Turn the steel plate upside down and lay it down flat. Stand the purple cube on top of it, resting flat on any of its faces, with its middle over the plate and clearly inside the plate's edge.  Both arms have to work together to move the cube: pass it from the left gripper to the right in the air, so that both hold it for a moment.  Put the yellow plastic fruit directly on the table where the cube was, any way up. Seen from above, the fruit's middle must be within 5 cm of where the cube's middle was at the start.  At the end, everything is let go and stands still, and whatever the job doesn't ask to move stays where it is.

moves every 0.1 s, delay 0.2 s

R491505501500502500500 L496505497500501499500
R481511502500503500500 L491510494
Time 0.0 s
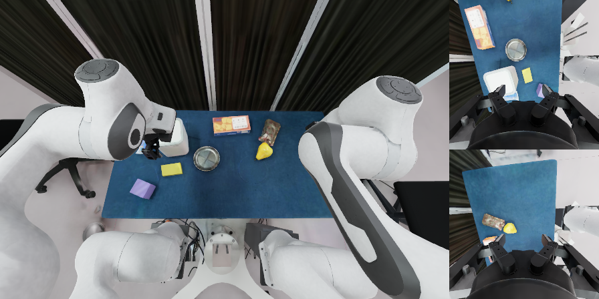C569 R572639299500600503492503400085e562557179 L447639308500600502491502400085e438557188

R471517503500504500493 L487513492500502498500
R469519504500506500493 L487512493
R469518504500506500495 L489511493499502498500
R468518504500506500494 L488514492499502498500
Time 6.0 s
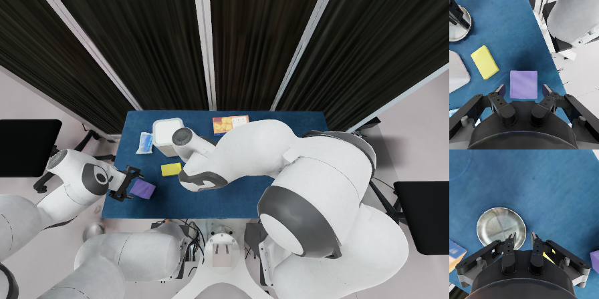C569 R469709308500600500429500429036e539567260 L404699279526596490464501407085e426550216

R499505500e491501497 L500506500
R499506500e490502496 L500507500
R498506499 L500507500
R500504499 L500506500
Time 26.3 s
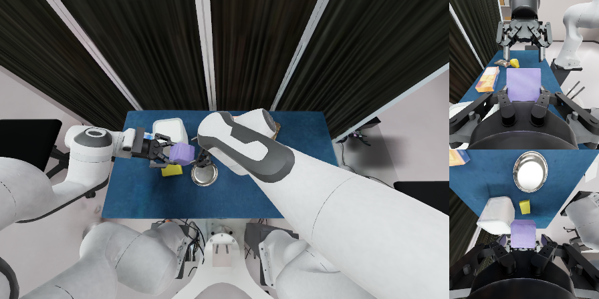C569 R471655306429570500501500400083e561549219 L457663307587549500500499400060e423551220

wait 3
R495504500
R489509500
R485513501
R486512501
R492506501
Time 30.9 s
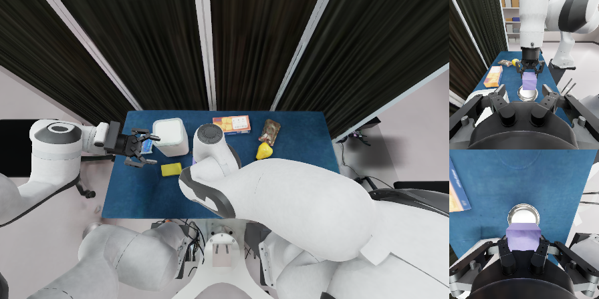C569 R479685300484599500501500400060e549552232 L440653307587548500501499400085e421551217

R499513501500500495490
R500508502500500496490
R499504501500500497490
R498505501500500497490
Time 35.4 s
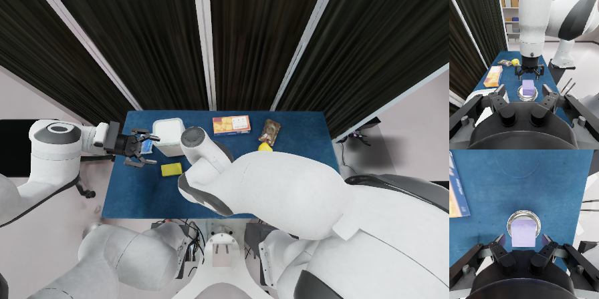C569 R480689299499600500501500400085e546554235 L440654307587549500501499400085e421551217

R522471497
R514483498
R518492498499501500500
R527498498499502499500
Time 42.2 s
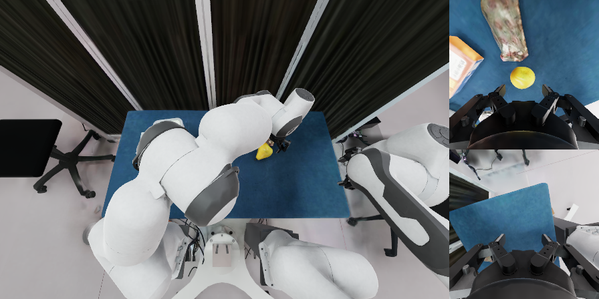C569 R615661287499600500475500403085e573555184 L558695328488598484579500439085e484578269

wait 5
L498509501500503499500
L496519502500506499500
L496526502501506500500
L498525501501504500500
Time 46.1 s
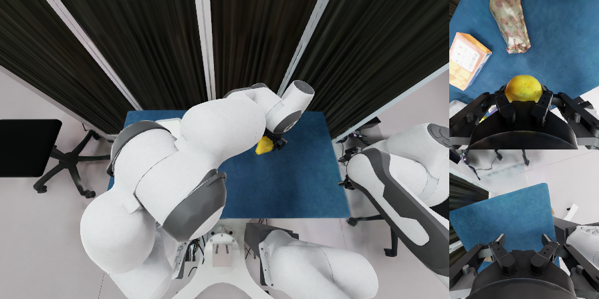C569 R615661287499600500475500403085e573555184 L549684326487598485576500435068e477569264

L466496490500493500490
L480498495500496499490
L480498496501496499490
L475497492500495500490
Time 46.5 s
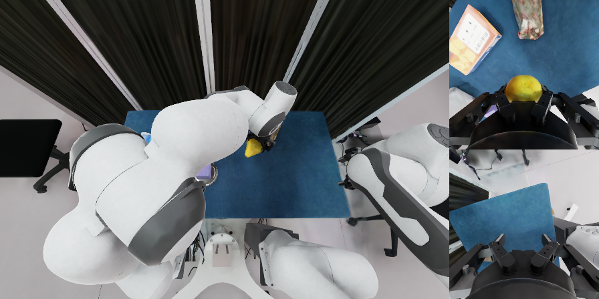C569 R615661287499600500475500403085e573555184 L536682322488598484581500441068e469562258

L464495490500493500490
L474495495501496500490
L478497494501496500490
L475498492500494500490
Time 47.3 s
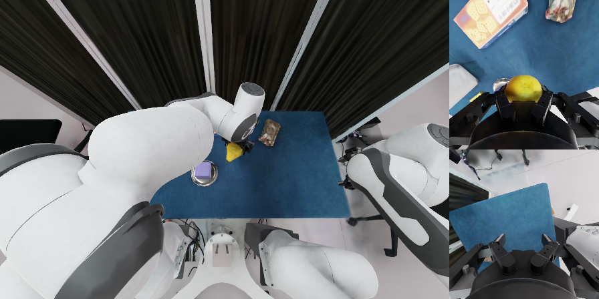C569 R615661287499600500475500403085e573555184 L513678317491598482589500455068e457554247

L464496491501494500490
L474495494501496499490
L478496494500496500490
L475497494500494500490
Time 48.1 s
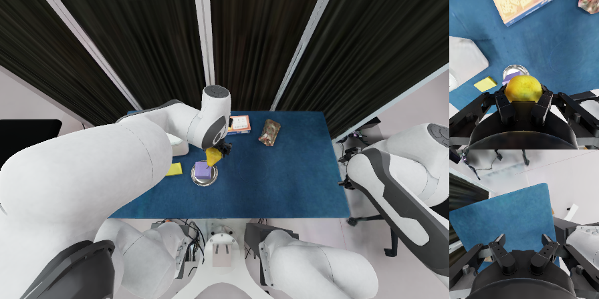C569 R615661287499600500475500403085e573555184 L490675311494598481595500469068e446549234

L463497491500493500490
L474496494501496500490
L478498493501497501490
L474500492500495501490
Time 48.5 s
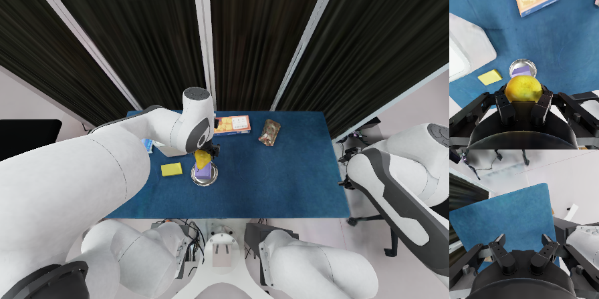C569 R615661287499600500475500403085e573555184 L479674308496598481597499477068e441549227

L463499490500493500490
L474497493500496500490
L478499493500497500490
L475501492500495501490
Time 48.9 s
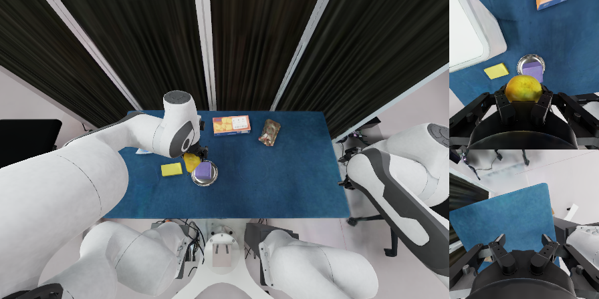C569 R615661287499600500475500403085e573555184 L467674304497598481599500485068e437549221

L463501489500493500490
L474499492501496500490
L478500492500497500490
L474502491500495501490
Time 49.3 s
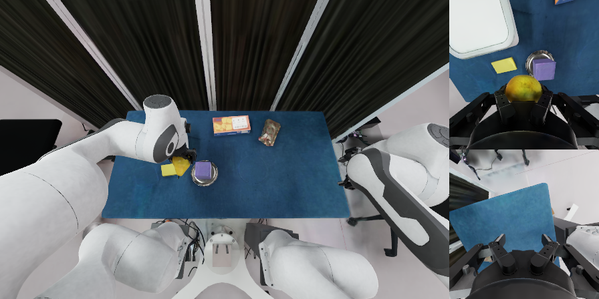C569 R615661287499600500475500403085e573555184 L455674300499598481600499493068e434549213

L463503488500493500490
L475501491501496500490
L479502492500497500490
L475504491500495501490
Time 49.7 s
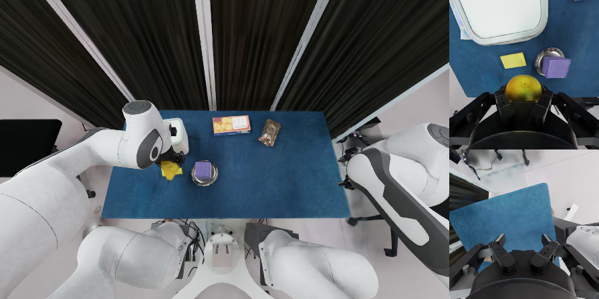C569 R615661287499600500475500403085e573555184 L445675296501598480600499500068e432550208

L463505487500494501490
L475502491501497500490
L479502492501497500490
L474504491500495501490
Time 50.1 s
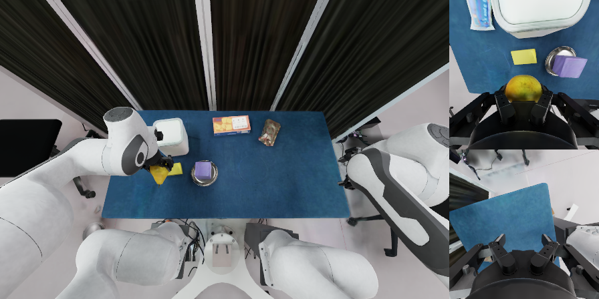C569 R615661287499600500475500403085e573555184 L434676292502598480600500507068e432552203

L463506487500493500490e508502492
L476503491500496500490
L479504493500497500490
L475506491500496501490
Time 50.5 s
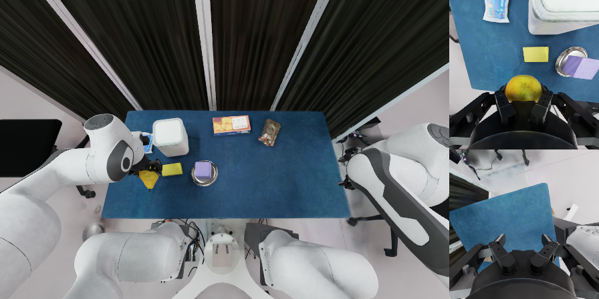C569 R615661287499600500475500403085e573555184 L423678288503598481599500515068e433552200

L464508487500494500490
L475506491501496500490
L484514495500498501490
L484524495500497501490
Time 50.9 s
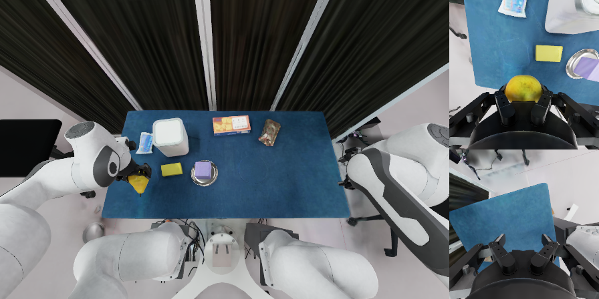C569 R615661287499600500475500403085e573555184 L412680283505598481598499522068e435552200

L477532492500496500490
L484519496
L495519500
L499527502
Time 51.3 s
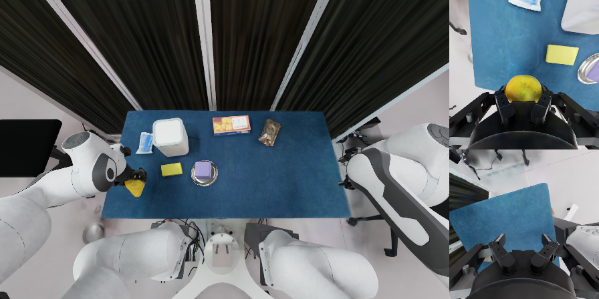C569 R615661287499600500475500403085e573555184 L405689280506598481596499526068e433550209

L498532500
L498530501
L499525503
L499524501
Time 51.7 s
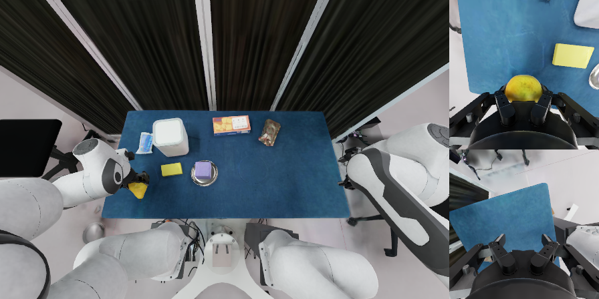C569 R615661287499600500475500403085e573555184 L404700280505598481597500526068e431549223

L499521501
L499511503
L499506502
L499504501
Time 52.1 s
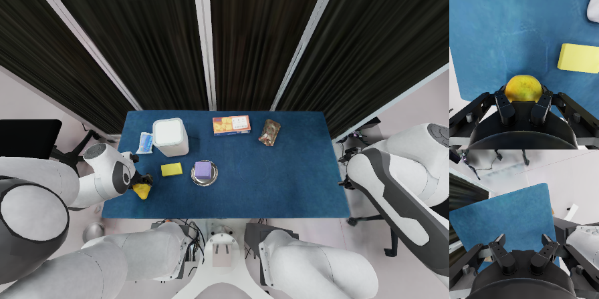C569 R615661287499600500475500403085e573555184 L405709280505598481597500526068e429550236

L499505501
L499503501500500501517
L499501501500500501517
L500498501500500500517
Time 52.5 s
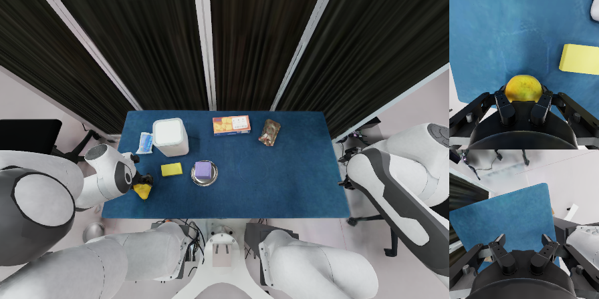C569 R615661287499600500475500403085e573555184 L404711280505598482597500526068e429551240

L500498501500500500509
L499498500
L499498500
L499489501
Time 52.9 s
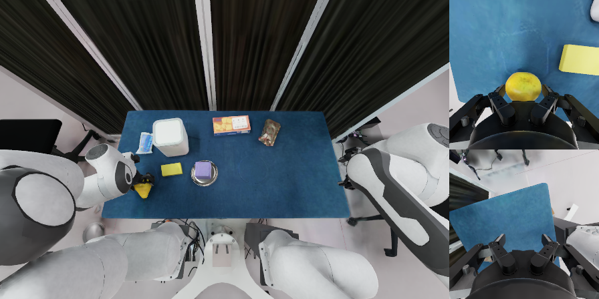C569 R615661287499600500475500403085e573555184 L405710280505598482597500526085e429551239

L499480503
L497463505
L496454505
L497452505
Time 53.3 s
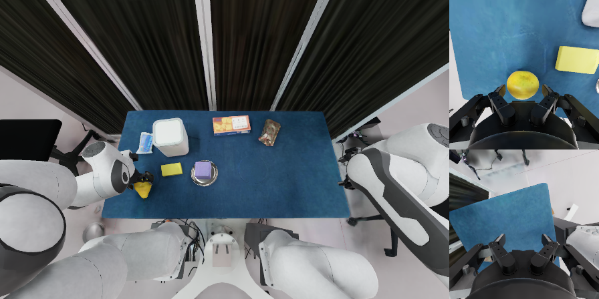C569 R615661287499600500475500403085e573555184 L405705281505598482597500526085e430550231

L498458504
L499472503
L499480503
L499492501
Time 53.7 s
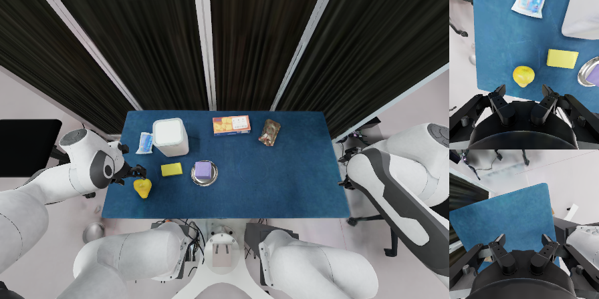C569 R615661287499600500475500403085e573555184 L404687284505598482597500526085e433550209

L499498500
hold
hold
hold
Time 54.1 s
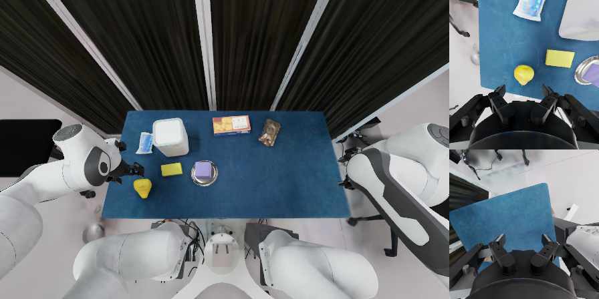C569 R615661287499600500475500403085e573555184 L403683284505598482597500526085e433551206

hold
hold
hold
hold
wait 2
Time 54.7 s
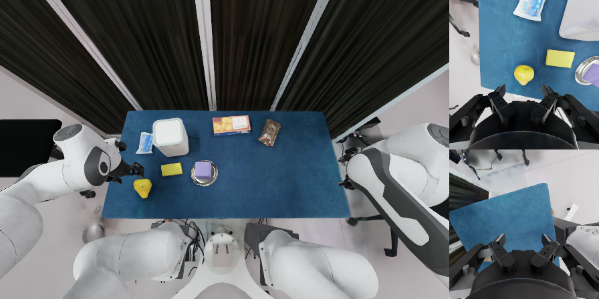C569 R615661287499600500475500403085e573555184 L403683284505598482597500526085e433551206

hold
hold
hold
hold
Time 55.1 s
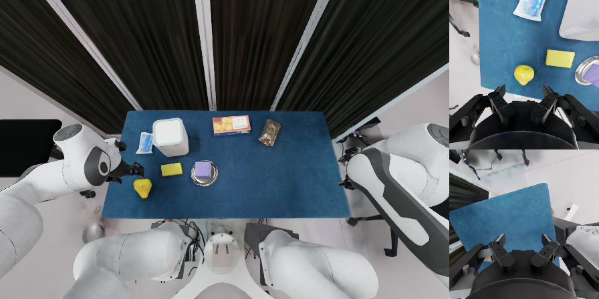C569 R615661287499600500475500403085e573555184 L403683284505598482597500526085e433551206

hold
hold
hold
hold
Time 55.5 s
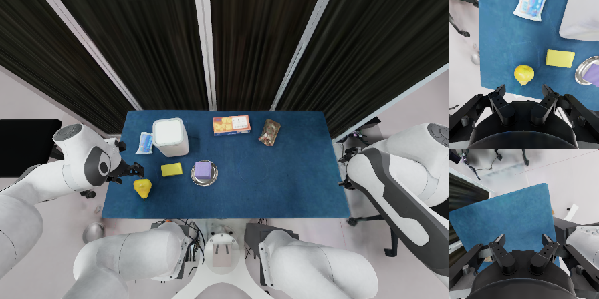C569 R615661287499600500475500403085e573555184 L403683284505598482597500526085e433551206

done
